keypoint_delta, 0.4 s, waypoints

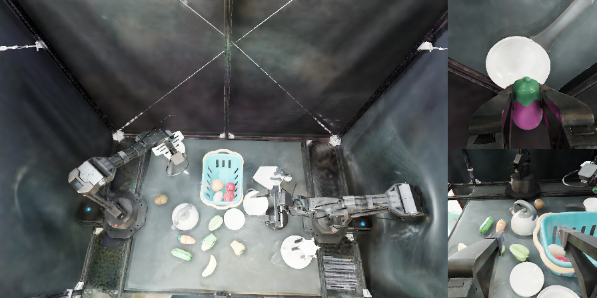R 110 972 210, -98 19 2, 2 0 100, 62. L -257 1132 531, -3 98 18, -81 8 -58, 24. Camera 1241, 0 91 42, 100 0 0

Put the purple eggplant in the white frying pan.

R500500500500500495500500504 L507505510503497506466505475
